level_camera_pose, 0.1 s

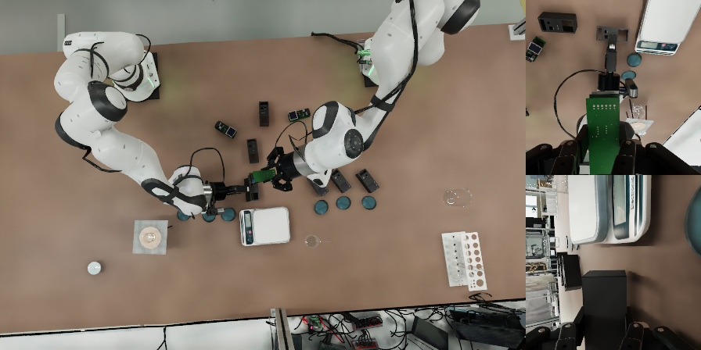R -50 1491 102, 88 46 8, -46 89 -5, 44. L 15 1143 124, -60 79 -14, 22 -1 -98, 35. Camera 1525, 0 99 11, 100 0 0
R488873276588546508454589495044 L504786281440579486522499402035

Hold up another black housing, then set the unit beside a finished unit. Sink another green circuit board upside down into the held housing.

R487873276588546508454589495004 L504786282440579486522500402000
